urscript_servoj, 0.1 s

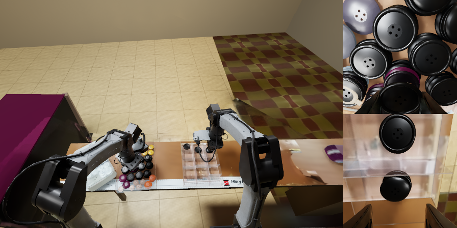R joints 8 113 87 -61 0 -82, 380 -225 67, 5 0 -100, 100 0 5, 48. L joints -21 100 66 -54 0 16, 287 166 52, 3 -1 -100, -61 -80 -1, 35. Camera -53 -2 815, 65 -3 -76, -3 -100 1
servoj([0.1320, 1.9776, 1.5185, -1.0575, 0.0032, -1.4345]) # right
rq_move(129) # right
servoj([-0.3613, 1.7420, 1.1444, -0.9488, 0.0000, 0.2875]) # left
rq_move(164) # left

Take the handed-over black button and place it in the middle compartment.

servoj([0.1135, 1.8114, 1.4470, -1.0140, -0.1474, -1.5062]) # right
rq_move(127) # right
servoj([-0.3150, 1.6238, 1.1674, -0.9501, 0.1677, 0.3345]) # left
rq_move(174) # left
